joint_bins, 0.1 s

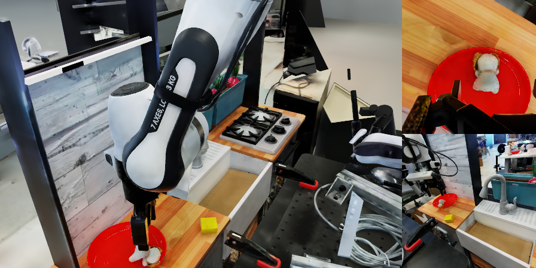R joints 21 45 -3 -116 7 159 -18, 546 166 89, -2 0 -100, -51 86 1, 87. Camera 152 563 656, 47 -73 -50, -84 -54 0

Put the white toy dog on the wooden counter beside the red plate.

128 130 128 129 128 128 128 255
